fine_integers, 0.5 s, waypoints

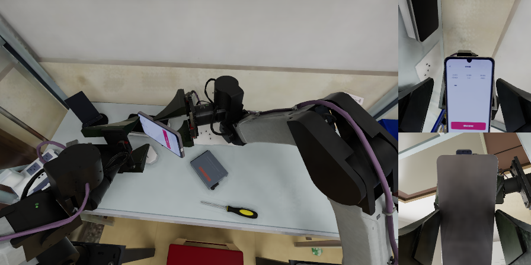R 299 123 164, -26 97 -2, -33 -10 -94, 75. L 286 185 155, 94 -3 -35, 35 9 93, 86. Camera 54 2 560, 52 6 -85, 7 -100 -3
29899,12314,16439,-16053,749,4757,7540,28637,18513,15496,13911,15014,9399,8645

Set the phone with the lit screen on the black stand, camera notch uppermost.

29898,12314,16438,-16053,749,4757,3389,28840,18145,15897,13599,14917,9284,8700
